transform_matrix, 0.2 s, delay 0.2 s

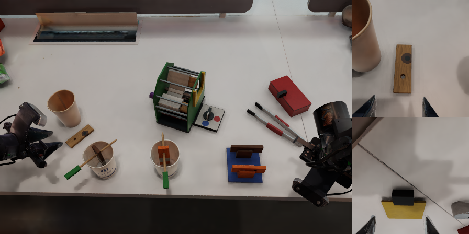R 328 -315 54, 30 -26 -92, 65 76 0, 43. L 382 360 64, 56 -51 -65, -67 -75 1, 41. Camera 8 8 711, 57 5 -82, 4 -100 -4
right matrix: -0.701 0.647 0.300 0.328 0.594 0.763 -0.256 -0.315 -0.394 -0.001 -0.919 0.054; gripper: 0.043
left matrix: 0.487 -0.667 0.564 0.382 -0.427 -0.745 -0.513 0.360 0.762 0.009 -0.647 0.064; gripper: 0.041

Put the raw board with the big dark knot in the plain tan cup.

right matrix: -0.697 0.647 0.307 0.334 0.596 0.762 -0.252 -0.318 -0.398 0.007 -0.918 0.042; gripper: 0.044
left matrix: 0.486 -0.667 0.565 0.388 -0.427 -0.745 -0.512 0.355 0.762 0.008 -0.647 0.054; gripper: 0.042
